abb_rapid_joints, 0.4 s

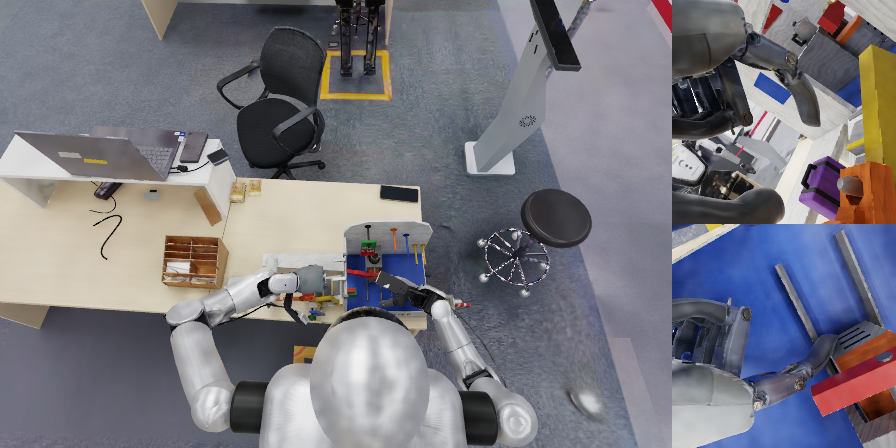R joints -15 -11 26 -90 4 33 34, 361 -82 116, -39 66 -64, 90 15 -40, 77, tips 52 97 120, 45 193 110, 15 109 55, -1 115 59, -24 114 57. L joints -55 36 -81 -89 -74 0 -24, 387 140 134, 55 -3 -83, -1 100 -5, 47, tips 44 -115 100, 45 -160 130, 17 -105 64, 1 -110 63, -23 -110 63. Camera -19 39 1316, 47 3 -88, 4 -100 -1
T_ROB_R: MoveAbsJ [-14.9,-11.0,26.4,-90.3,3.8,32.6,34.4], vmax, fine, tool0;
T_ROB_R: g_MoveTo 76.7;
T_ROB_R: Set_thumb [52.2,97.5,119.9];
T_ROB_R: Set_index [45.1,193.0,109.9];
T_ROB_R: Set_middle [15.4,108.9,54.8];
T_ROB_R: Set_ring [-0.7,115.4,59.3];
T_ROB_R: Set_little [-24.3,113.9,57.2];
T_ROB_L: MoveAbsJ [-54.7,36.5,-81.2,-88.9,-73.7,0.3,-24.0], vmax, fine, tool0;
T_ROB_L: g_MoveTo 46.6;
T_ROB_L: Set_thumb [43.7,-115.2,99.6];
T_ROB_L: Set_index [45.3,-159.5,129.7];
T_ROB_L: Set_middle [16.8,-105.2,63.9];
T_ROB_L: Set_ring [1.2,-109.9,63.2];
T_ROB_L: Set_little [-22.5,-110.1,62.6];

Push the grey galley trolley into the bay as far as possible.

T_ROB_R: MoveAbsJ [-16.4,-10.6,26.4,-88.5,4.0,32.8,33.7], vmax, fine, tool0;
T_ROB_R: g_MoveTo 83.9;
T_ROB_R: Set_thumb [52.1,98.2,119.7];
T_ROB_R: Set_index [45.0,192.3,110.3];
T_ROB_R: Set_ring [-0.7,115.4,59.2];
T_ROB_L: g_MoveTo 49.3;
T_ROB_L: Set_thumb [43.5,-115.7,99.0];
T_ROB_L: Set_index [45.3,-159.3,129.7];
